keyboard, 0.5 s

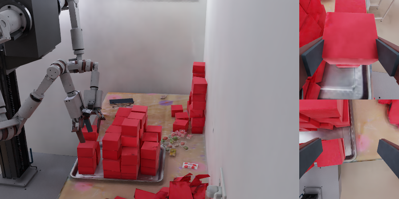R -255 782 1360, 25 97 -4, -21 2 -98, 78. L -266 837 1510, -4 72 -70, -100 0 5, 61. Camera 990, 0 41 91, 100 0 0

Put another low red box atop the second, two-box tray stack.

L> d2 f22 s6 x4
